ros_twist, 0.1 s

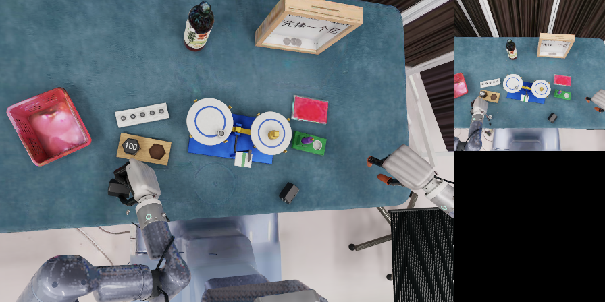R 325 -375 152, -18 19 -97, 72 69 0, 35, tips -14 95 124, -27 129 139, -29 76 89, -43 78 74, -58 79 61. L 297 305 41, -27 45 -85, 90 -18 -39, 40, tips 7 91 125, 26 126 144, 23 80 76, 40 82 68, 57 81 60. Camera 350 246 894, 5 -25 -97, -3 -97 25

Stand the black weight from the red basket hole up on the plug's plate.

right_twist: {linear: {x: 0.000, y: 0.000, z: 0.000}, angular: {x: 0.00, y: 0.00, z: 0.00}}
right_gripper: {position: 0.040}
right_thumb: {thumb_x: 0.000, thumb_y: 0.000, thumb_z: 0.000}
right_index: {index_x: 0.000, index_y: 0.000, index_z: 0.000}
right_middle: {middle_x: 0.000, middle_y: 0.000, middle_z: 0.000}
right_ring: {ring_x: 0.000, ring_y: 0.000, ring_z: 0.000}
right_little: {little_x: 0.000, little_y: 0.000, little_z: 0.000}
left_twist: {linear: {x: 0.008, y: -0.003, z: 0.008}, angular: {x: -0.03, y: -0.01, z: 0.00}}
left_gripper: {position: 0.000}
left_thumb: {thumb_x: 0.000, thumb_y: 0.000, thumb_z: 0.000}
left_index: {index_x: 0.000, index_y: 0.000, index_z: 0.000}
left_middle: {middle_x: 0.000, middle_y: 0.000, middle_z: 0.000}
left_ring: {ring_x: 0.000, ring_y: 0.000, ring_z: 0.000}
left_little: {little_x: 0.000, little_y: 0.000, little_z: 0.000}
